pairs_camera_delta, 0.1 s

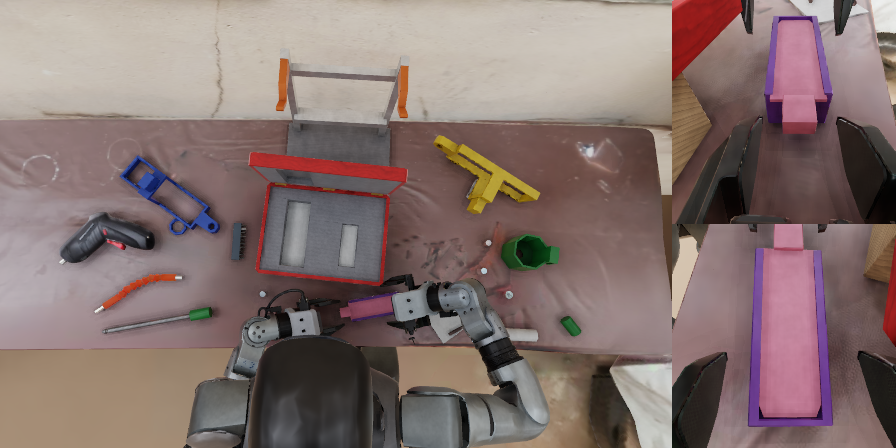R 109 165 806, -72 22 66, -17 -97 15, 71. L 3 188 807, 91 -9 40, 16 98 -14, 43. Camera 860, 2 -17 -98

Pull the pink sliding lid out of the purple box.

R: position x=-6 y=+4 z=+6 rotation rx=-0.3 ry=+0.4 rz=-0.3 grip=-1 | L: position x=+6 y=+0 z=+4 rotation rx=+0.0 ry=-0.4 rz=+0.1 grip=-1
